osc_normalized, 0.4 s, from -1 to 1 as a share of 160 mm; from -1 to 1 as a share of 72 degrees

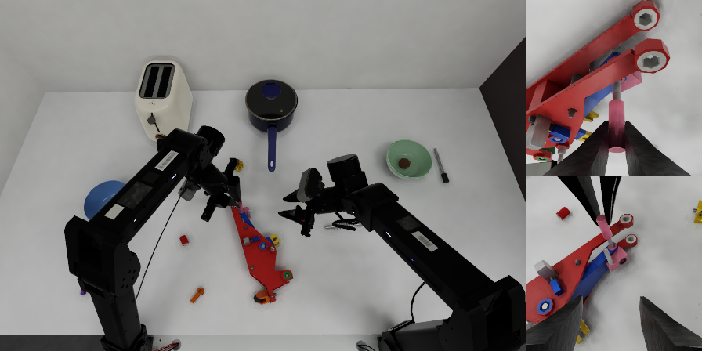R 312 -49 113, 10 80 -59, 93 -29 -24, 42. L 329 71 90, -20 -47 -86, 93 -37 -2, 10. Camera 56 -1 805, 44 1 -90, 0 -100 -1

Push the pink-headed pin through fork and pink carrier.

[0.000, 0.000, 0.000, 0.000, 0.000, 0.000, 0.03, 0.000, -0.002, -0.069, 0.000, 0.000, 0.000, 1.00]
